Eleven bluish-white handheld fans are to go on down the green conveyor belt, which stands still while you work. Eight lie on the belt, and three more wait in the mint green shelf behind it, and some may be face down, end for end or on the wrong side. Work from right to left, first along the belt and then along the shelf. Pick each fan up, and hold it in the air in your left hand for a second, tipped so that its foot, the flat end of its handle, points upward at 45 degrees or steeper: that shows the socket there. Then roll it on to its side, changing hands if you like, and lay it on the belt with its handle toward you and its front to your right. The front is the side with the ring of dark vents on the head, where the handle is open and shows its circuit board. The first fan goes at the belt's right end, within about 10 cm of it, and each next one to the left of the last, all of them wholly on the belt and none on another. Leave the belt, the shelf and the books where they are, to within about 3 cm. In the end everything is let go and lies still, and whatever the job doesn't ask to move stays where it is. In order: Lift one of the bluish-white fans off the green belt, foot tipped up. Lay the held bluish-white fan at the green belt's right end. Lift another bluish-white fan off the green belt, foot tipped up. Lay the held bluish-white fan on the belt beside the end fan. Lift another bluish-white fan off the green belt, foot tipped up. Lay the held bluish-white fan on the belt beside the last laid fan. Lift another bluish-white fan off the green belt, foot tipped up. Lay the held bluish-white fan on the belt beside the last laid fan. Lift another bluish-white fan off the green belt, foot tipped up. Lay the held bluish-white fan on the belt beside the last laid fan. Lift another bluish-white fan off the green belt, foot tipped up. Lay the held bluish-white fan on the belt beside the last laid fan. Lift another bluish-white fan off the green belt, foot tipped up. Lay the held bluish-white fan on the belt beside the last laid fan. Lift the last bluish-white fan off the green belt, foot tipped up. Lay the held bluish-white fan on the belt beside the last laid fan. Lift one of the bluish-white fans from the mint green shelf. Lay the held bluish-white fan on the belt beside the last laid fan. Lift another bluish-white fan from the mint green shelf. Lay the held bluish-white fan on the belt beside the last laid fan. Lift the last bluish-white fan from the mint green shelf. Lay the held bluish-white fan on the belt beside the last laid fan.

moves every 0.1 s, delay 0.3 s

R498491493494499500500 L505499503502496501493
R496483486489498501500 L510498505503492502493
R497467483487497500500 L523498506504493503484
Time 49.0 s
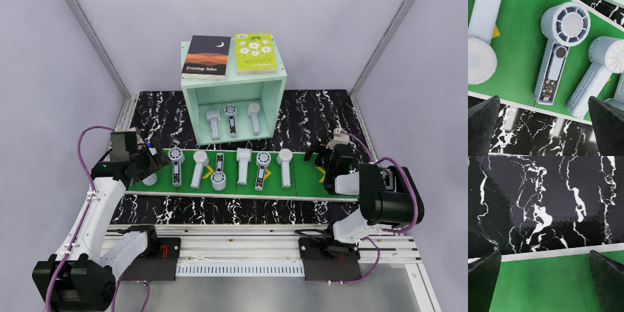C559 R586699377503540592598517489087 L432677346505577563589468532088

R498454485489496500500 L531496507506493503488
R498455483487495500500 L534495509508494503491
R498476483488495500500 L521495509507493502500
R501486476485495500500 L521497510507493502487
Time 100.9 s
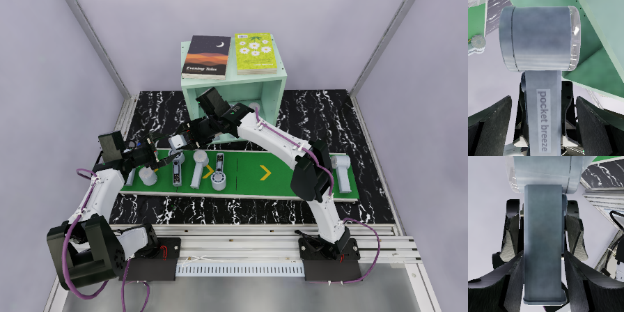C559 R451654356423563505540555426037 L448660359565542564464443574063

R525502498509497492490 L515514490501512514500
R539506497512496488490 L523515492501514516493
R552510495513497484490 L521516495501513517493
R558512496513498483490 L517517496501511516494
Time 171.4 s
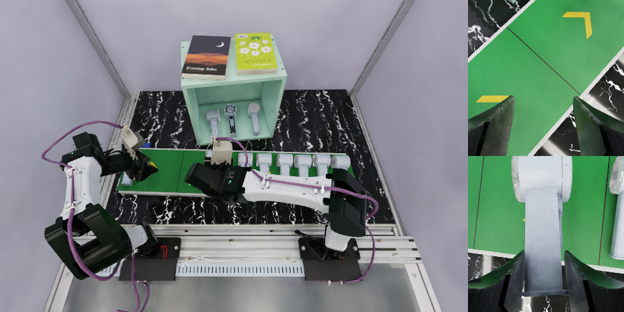C559 R482675339485560578599516506037 L427673346564555554567494426058

R511520516524511488490 L459517515490473505500
R514522512518509490490 L462516513490474505500
R515521509515507491490 L464514512491476505500
R515520507512506492490 L467511512492478505500
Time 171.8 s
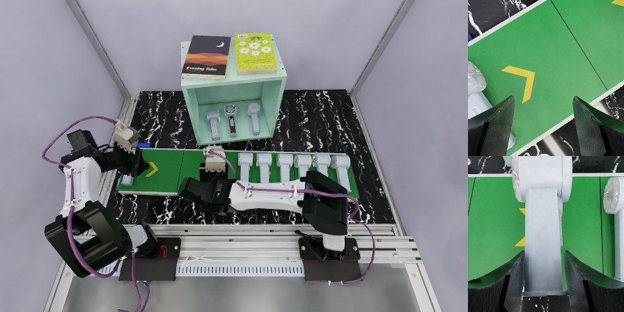C559 R481681343495544590600508501037 L416677351545565561584493446058

R515520506511506492490 L469508512494479506500
R515519505510506492490 L470505513495481506500
R516518505510506492490 L471502514497482506500
R517517505509506491490 L473500514497484506500
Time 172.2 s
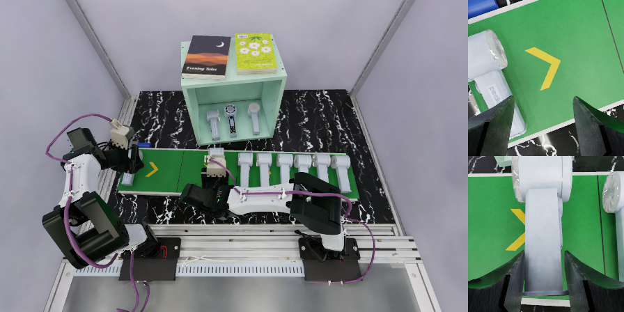C559 R482687344497539592600507500037 L407683353530574561593492464058

R517516505509506491490 L475497515498485506500
R517515506509506491490 L476495516499487506500
R518516505509506491490 L478494516500488506500
R517513505509506491490 L484493514501491505500
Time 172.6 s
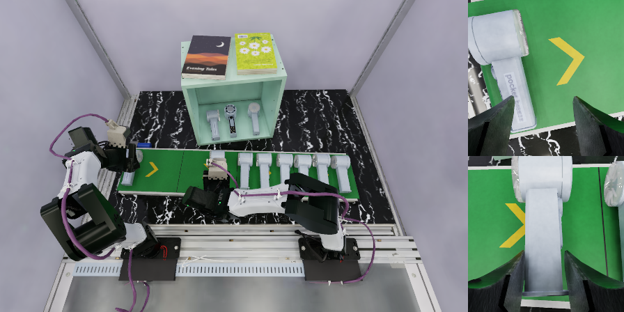C559 R483692344497539592600507500037 L401687353518580558598493480058

R518512505509506490490 L486493513501492505500
R519511505509506489490 L487492513502493504500
R520511505509506489490 L487492514502493504500
R520510505509506489490 L486493514502493504500
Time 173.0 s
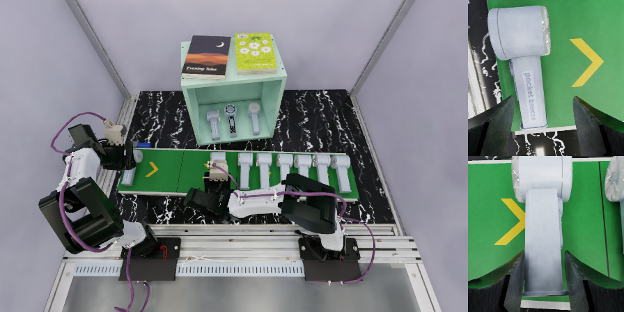C559 R483695344497539592600507500037 L397688355510583555599495489058

R519508505509506489490 L485493514502492504500
R518506506509506490490 L487493515502494504500
R517506506509506490490 L489492516502496504500
R517506506509506490490 L492491515503497504500
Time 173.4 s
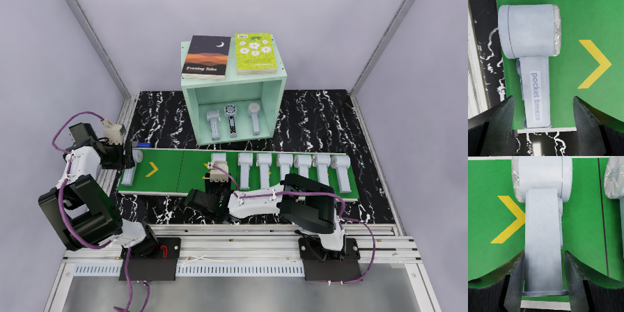C559 R484696343497539592600506500037 L395689355506584554600496494058

R517506506509506490490 L493490513504498503500
R516504505509505491490 L494490512504498503500
R514499504508504493490 L494490511504498503500
R512496504506504494490 L494490511504498503500
